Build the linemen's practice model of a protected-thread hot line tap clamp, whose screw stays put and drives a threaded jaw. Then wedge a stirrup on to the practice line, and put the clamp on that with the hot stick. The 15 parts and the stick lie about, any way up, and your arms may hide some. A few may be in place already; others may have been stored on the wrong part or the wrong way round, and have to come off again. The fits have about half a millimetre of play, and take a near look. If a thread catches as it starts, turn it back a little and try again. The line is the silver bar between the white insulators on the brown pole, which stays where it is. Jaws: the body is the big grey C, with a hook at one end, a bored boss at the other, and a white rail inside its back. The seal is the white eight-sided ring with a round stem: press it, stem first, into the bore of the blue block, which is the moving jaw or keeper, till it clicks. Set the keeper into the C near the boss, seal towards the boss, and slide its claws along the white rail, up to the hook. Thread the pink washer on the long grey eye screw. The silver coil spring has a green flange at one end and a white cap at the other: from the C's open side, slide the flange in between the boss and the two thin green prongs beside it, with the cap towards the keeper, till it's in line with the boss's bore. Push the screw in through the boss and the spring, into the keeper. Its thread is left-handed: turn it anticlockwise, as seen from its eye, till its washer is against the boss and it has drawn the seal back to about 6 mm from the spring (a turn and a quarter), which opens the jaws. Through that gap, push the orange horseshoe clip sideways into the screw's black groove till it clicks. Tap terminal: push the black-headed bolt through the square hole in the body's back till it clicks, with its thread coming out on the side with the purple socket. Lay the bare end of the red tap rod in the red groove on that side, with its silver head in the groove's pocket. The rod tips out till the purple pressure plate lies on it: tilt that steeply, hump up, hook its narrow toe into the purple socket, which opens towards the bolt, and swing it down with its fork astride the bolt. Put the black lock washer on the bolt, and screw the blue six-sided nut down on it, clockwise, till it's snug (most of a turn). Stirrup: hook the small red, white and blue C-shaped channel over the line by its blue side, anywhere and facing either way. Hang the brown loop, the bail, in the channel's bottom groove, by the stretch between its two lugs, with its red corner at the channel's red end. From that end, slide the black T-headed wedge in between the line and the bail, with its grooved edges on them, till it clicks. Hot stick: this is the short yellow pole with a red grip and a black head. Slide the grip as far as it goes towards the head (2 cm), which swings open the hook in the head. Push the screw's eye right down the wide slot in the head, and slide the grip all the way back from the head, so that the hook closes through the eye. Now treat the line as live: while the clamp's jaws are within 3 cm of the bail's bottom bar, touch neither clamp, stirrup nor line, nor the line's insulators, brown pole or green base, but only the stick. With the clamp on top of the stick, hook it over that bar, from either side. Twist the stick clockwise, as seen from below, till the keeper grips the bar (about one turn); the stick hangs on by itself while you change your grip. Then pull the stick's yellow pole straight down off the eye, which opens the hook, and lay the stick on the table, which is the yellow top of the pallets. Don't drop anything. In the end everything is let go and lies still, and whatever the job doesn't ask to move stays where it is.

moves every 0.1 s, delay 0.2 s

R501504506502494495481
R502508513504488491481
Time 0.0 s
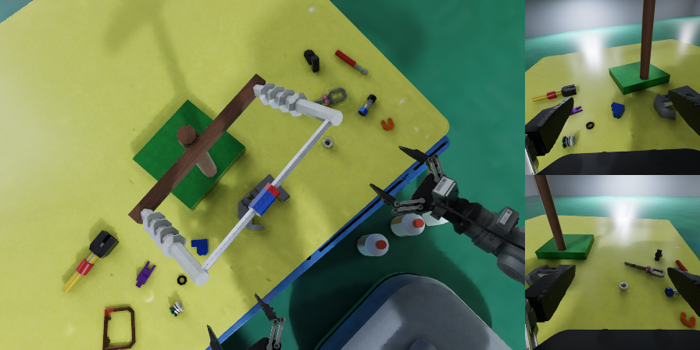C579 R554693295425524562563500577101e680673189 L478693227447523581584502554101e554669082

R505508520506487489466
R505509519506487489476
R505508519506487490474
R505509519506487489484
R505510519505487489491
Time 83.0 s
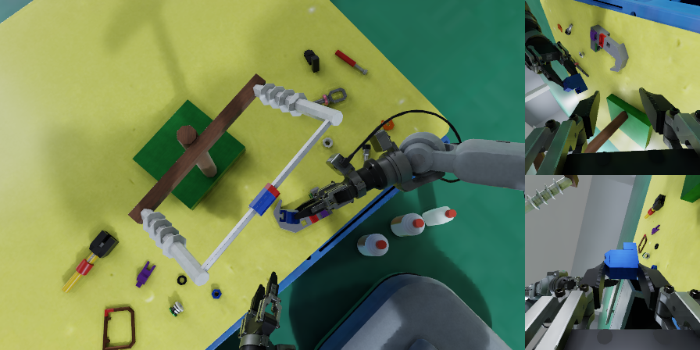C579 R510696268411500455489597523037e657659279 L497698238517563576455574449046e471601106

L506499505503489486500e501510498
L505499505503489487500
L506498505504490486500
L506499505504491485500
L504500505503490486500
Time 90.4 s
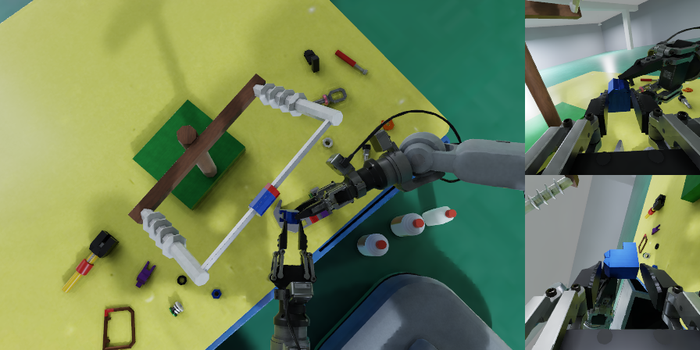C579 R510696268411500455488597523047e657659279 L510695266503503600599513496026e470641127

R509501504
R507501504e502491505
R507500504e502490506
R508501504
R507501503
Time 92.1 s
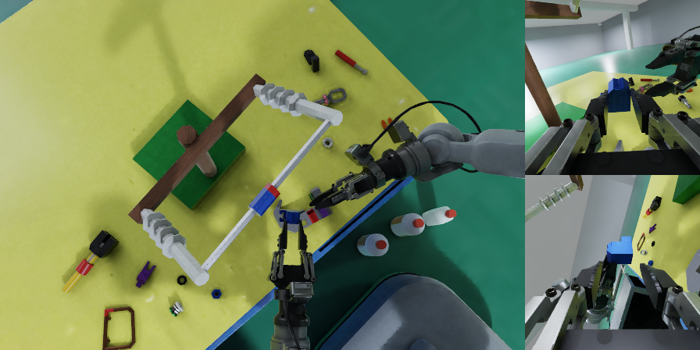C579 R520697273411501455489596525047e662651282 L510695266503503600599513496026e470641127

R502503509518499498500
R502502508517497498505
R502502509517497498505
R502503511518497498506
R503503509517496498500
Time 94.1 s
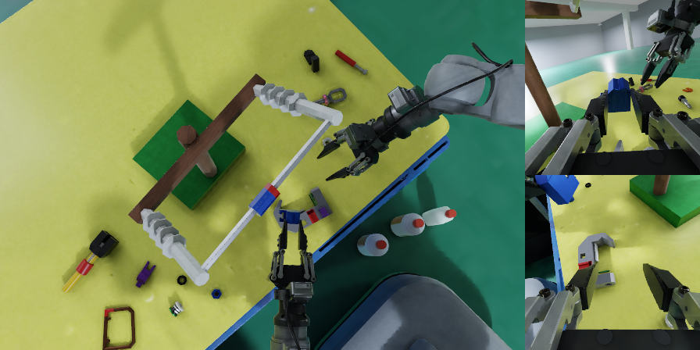C579 R527708295436569467467514593054e659633292 L510695266503503600599513496026e470641127

R502504510513489495500
R501504509513488495500
R501504509512488496500
R501504509512488495500
R502505510512487495500
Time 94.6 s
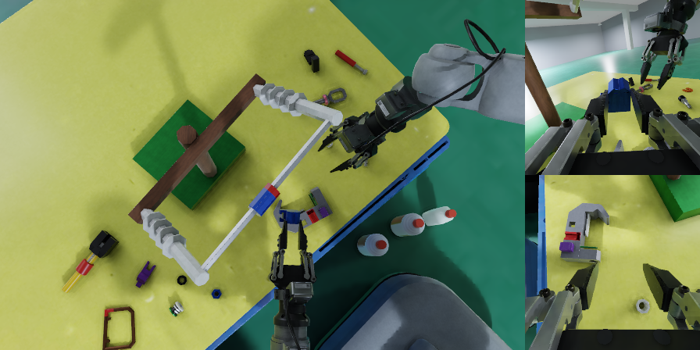C579 R529711300449582473448495585054e653630295 L510695266503503600599513496026e470641127

R500504509511486495500
R502505511511487494500
R501505510510487494500
R502505510510487494500
R502505510509486493500
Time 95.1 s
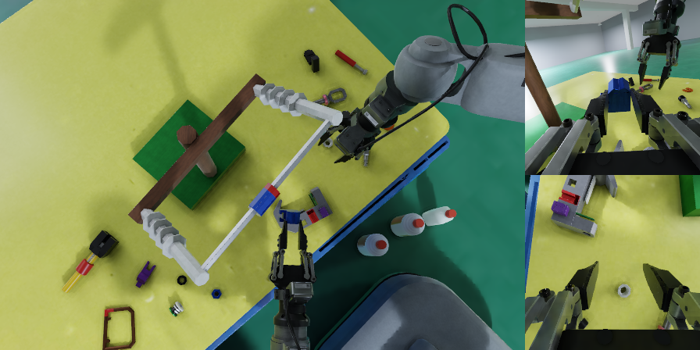C579 R531714305463591481428486568054e644626298 L510695266503503600599513496026e470641127

R502505510509486493500
R501505511509486493500e479497503
R503506510508486493500
R501506510507486493500
R502506511507485492500
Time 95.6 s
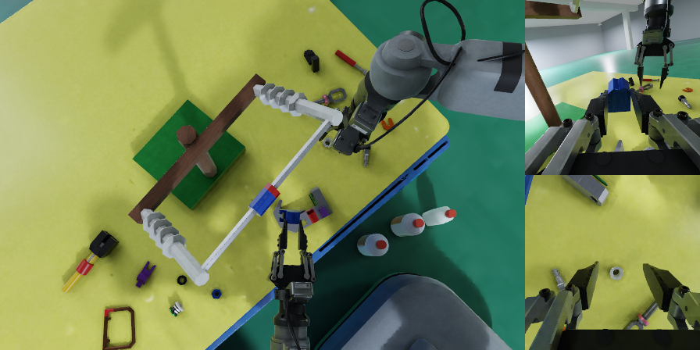C579 R533717310480597489412487545054e634623300 L510695266503503600599513496026e470641127

R502506510507485492500
R502506510506486492500
R501504506504492495500e483489501
R500505504502496498500e489489501
R501507504502497498500
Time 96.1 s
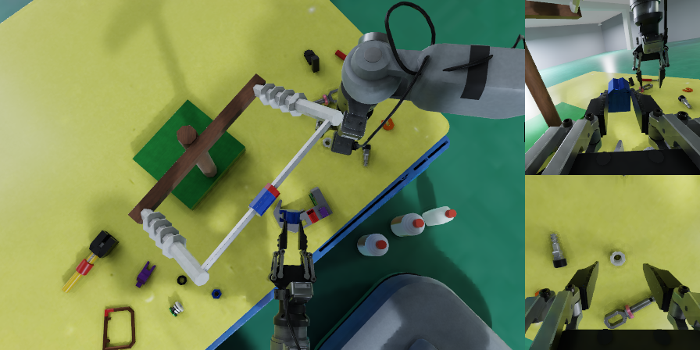C579 R535720315495600496402496520054e623621301 L510695266503503600599513496026e470641127

R500508502501497498500
R499507501501496498500
R500508502501496498500
R501509501501496498500e489494500
R501506501e491491500
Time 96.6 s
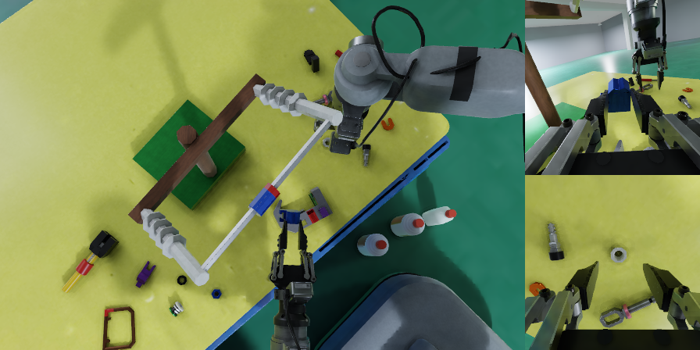C579 R535723317498600499401499513054e619619301 L510695266503503600599513496026e470641127

R500501502
R498500501
R498500499
R498500498
R498500498
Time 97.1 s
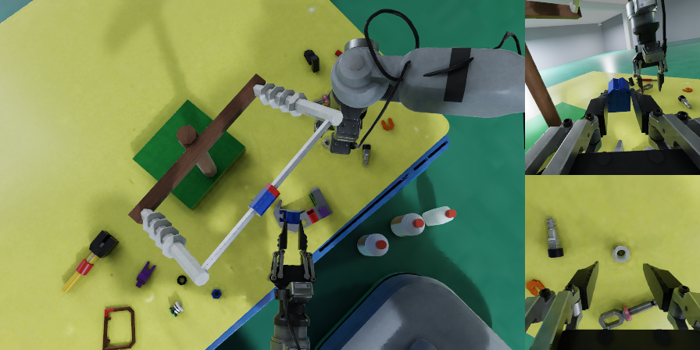C579 R536725318500600499401500511054e617617301 L510695266503503600599513496026e470641127

R498500498
R498500498
R498500498
R498500499
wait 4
R500504500501500499486
R499508499501499499486
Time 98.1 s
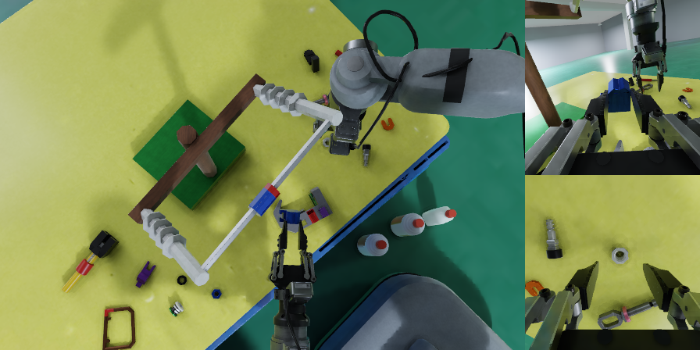C579 R536725317500600499401500511054e616617301 L510695266503503600599513496026e470641127

R500512499500499500490
R502513500
R503508501
R502507501
R500508501e495497500
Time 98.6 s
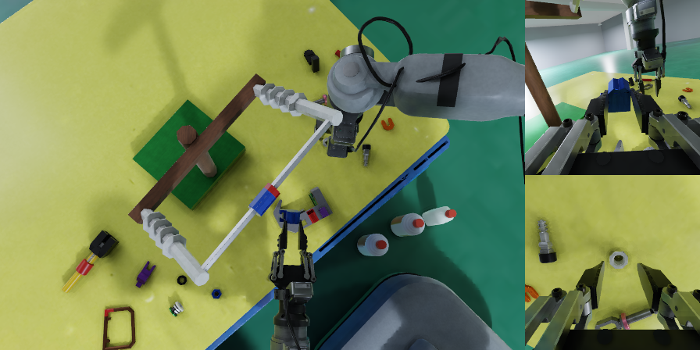C579 R535729317500600500401500510041e615619300 L510695266503503600599513496026e470641127

R501509500e494497499
R502507501
R501507502
R501507500
R502505500
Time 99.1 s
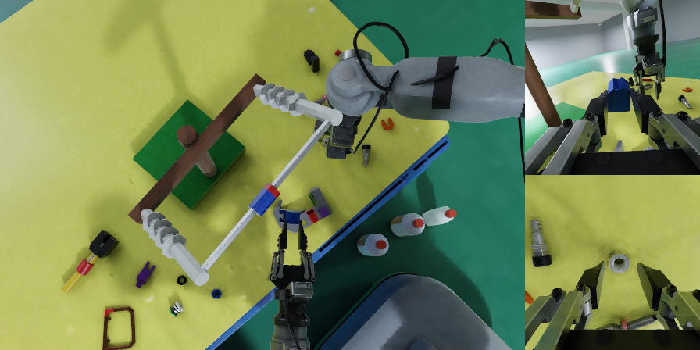C579 R535732317500600500401500510041e614618300 L510695266503503600599513496026e470641127

R501502501
hold
hold
hold
hold
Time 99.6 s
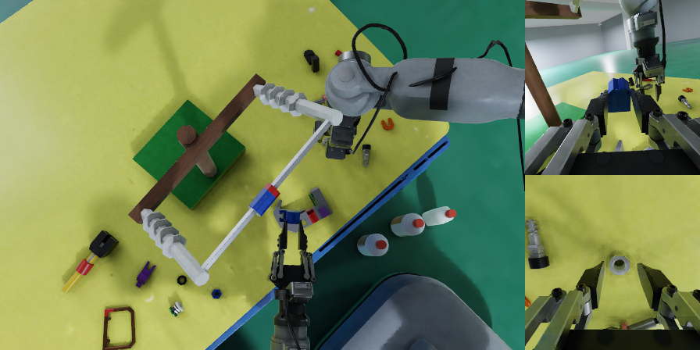C579 R535733317500600500401500510041e613619300 L510695266503503600599513496026e470641127

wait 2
R501501500500500500460
R501500500500500500460
R500500500500500500473
R500500500500500500479
R500500500500500500479
R500500500500500500479
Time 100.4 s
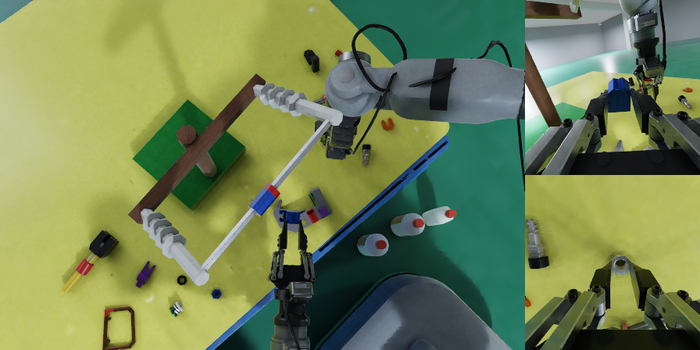C579 R535733317500600500400500510023e614619300 L510695266503503600599513496026e470641127

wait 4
R500486498 L499500498500500492490
R499472496500500502490 L498499495500500485490
R495471491500499510490 L496499494499500483490
R494478486499497516490 L497500493499500483490e506505484
R498484480498496517490 L497498494500500484490e508508482
R495484478498497518490 L495498494500499483490
R495484477498497519490 L495497494500499483490
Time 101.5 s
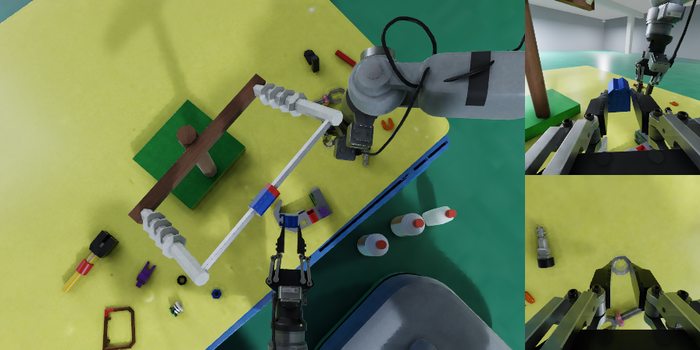C579 R534724314485599499401485508023e626615301 L509694264505503600599485496026e471641123

R496486477498496518490 L497497494500499483490
R497487477498496517490 L497498494500500483490e510507482
R496487476498497518490 L497498494500500483490e512509479
R497488477498497518490 L493498494499499483490
R498489476498497517490 L496498494500500483490
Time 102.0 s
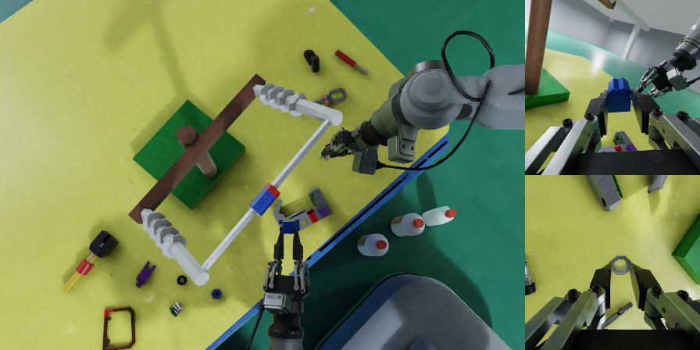C579 R531716304453588495412453503023e648616299 L508693261505502600589454497026e474642117

R497488477499497517490 L496498494500500483490
R497488477499497518490 L496500494499500483490e509506485
R498489478498497518490e524509488 L496500499499499484490e511510488
R499490478498497517490 L497501504500499483490
R498489479498498517490 L500501507500500483490
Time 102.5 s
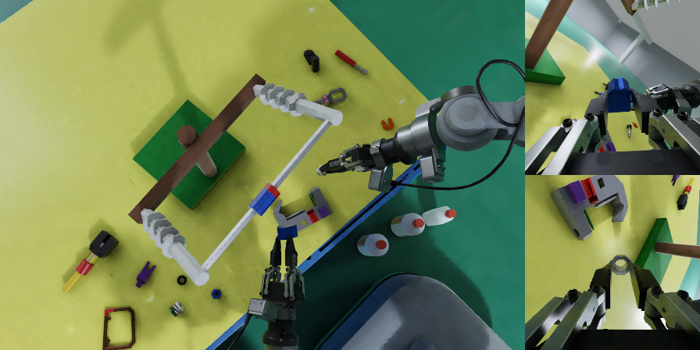C579 R528710293426567491433426500023e663618293 L505693258505503600569428498026e477644111

R497489479498497517490 L500502507500500483490
R498491479498497517490 L501502506500500483490
R499492481498498516490 L501503506499499483490
R500493482498498516490 L500502506499499483490e507511499
R498492482498497517490 L502501507500500483490e508512499
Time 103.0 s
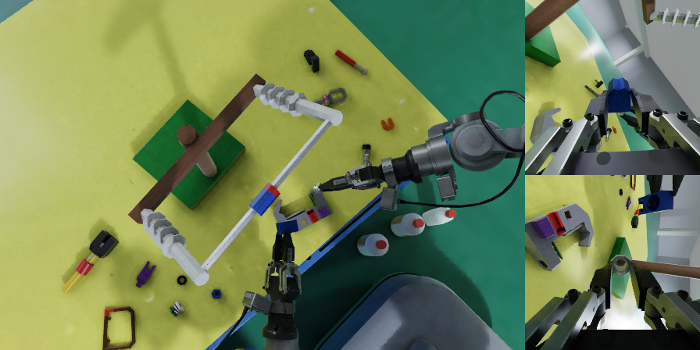C579 R525702282409539484461408499023e668622290 L505694261505502600543410500026e480648111

R496494481498497516490 L500502506500500483490
R496496485499498514490 L500502506500500486490
R497498490499499509490 L499501504500499491490
R495500494499500505490e496512499 L500500503500500493490
R492498496500500504490e495512499 L500500502500500494490
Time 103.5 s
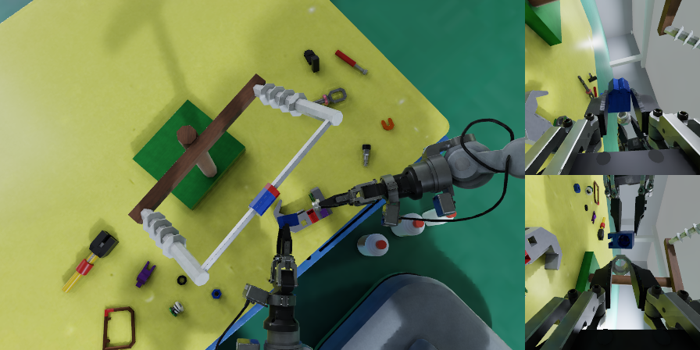C579 R523697273403510479490401500023e665629290 L506695264505501600515401501026e482653111

R491497496500500504490 L499500502501500495490
R493497498500500503490 L500501502500500495490
R494498497500500503490 L499502502500500496490
R493497498 L500500501500500496490
R493498497500499502490 L500501501500499496490
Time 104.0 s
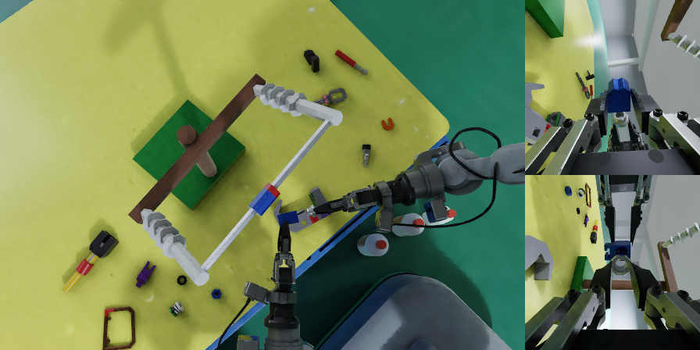C579 R520697270402504478496400500023e662634290 L506695265505501600505400501026e483654112

R494498499500499503490 L500500501500500497490
R497499500
hold
hold
hold
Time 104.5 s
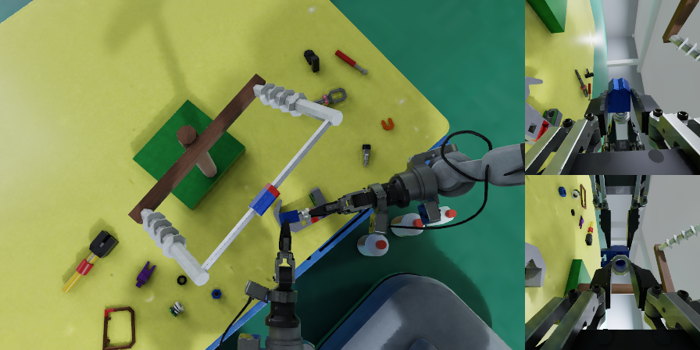C579 R517696269403500477500400501023e660636290 L507696266505501600500400501026e483655112

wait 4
R499500500500501499490
R497500500
R496499499499501498490
R495500499
R495498498
R495499499
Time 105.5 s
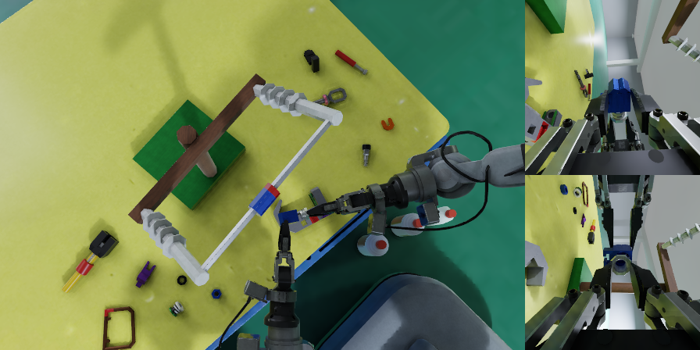C579 R516697269402502479497400501023e660636291 L506695266505501600500400501026e483655112

R494499499
R494499500
R495499500
R494499500
R495499500 L502500500
